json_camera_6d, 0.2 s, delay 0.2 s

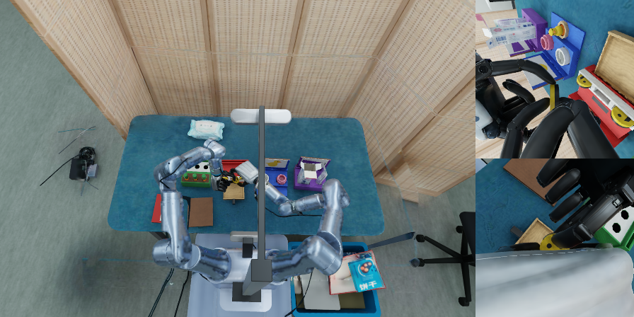R -8 101 1317, -60 48 64, -56 -82 10, 34, tips -8 96 117, -25 123 142, -25 80 84, -39 82 69, -57 80 62. L -16 105 1317, 78 -15 61, -51 43 75, 9, tips 23 96 107, 54 105 135, 46 80 85, 53 84 62, 67 80 48. Camera 1366, 0 -47 -88
{"right": {"position": [-0.008, 0.101, 1.317], "rotation": [-0.572, 0.302, -0.763, -0.562, -0.821, 0.096], "gripper": 0.034, "thumb": [-0.008, 0.096, 0.117], "index": [-0.025, 0.123, 0.142], "middle": [-0.025, 0.080, 0.084], "ring": [-0.039, 0.082, 0.069], "little": [-0.057, 0.080, 0.062]}, "left": {"position": [-0.016, 0.105, 1.317], "rotation": [0.368, 0.893, -0.258, -0.506, 0.426, 0.750], "gripper": 0.009, "thumb": [0.023, 0.096, 0.107], "index": [0.054, 0.105, 0.135], "middle": [0.046, 0.080, 0.085], "ring": [0.053, 0.084, 0.062], "little": [0.067, 0.080, 0.048]}}

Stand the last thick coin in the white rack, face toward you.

{"right": {"position": [-0.008, 0.101, 1.317], "rotation": [-0.571, 0.302, -0.763, -0.564, -0.820, 0.097], "gripper": 0.053, "thumb": [-0.010, 0.093, 0.120], "index": [-0.025, 0.128, 0.143], "middle": [-0.025, 0.080, 0.084], "ring": [-0.039, 0.082, 0.069], "little": [-0.057, 0.080, 0.062]}, "left": {"position": [-0.015, 0.106, 1.317], "rotation": [0.368, 0.893, -0.259, -0.505, 0.426, 0.750], "gripper": 0.000, "thumb": [0.023, 0.096, 0.107], "index": [0.054, 0.105, 0.135], "middle": [0.046, 0.080, 0.085], "ring": [0.053, 0.084, 0.062], "little": [0.067, 0.080, 0.048]}}
